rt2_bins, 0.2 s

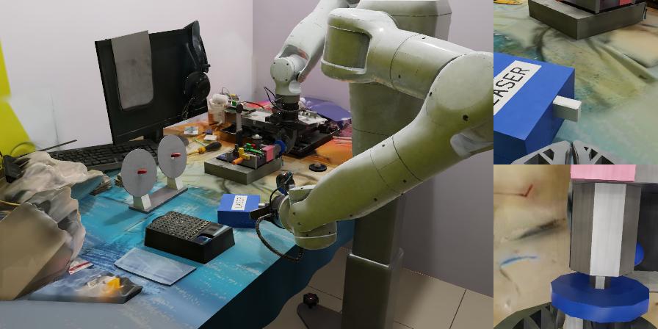R 350 -148 55, 1 3 -100, 100 -2 1, 11. L 150 239 58, 70 -59 -41, -64 -77 0, 0. Camera -335 999 522, 55 -75 -36, -81 -59 -1

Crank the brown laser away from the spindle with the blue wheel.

0 128 128 128 129 128 128 230 128 128 128 128 128 128 255
